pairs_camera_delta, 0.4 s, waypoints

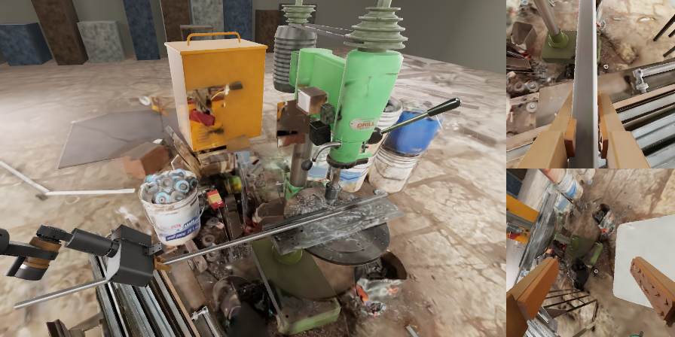R 500 363 272, 9 8 99, 59 80 -11, 54. L -241 268 668, 61 49 62, 36 53 -77, 9. Base. Camera 622, 2 -82 -57

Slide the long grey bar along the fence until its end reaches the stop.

R: position x=+1 y=+1 z=+0 rotation rx=+0.0 ry=+0.1 rz=-0.1 grip=+1 | L: position x=-10 y=+0 z=+0 rotation rx=+0.0 ry=+0.0 rz=+0.1 grip=-9 | base forward=+0 left=+0 turn_left=+0.0
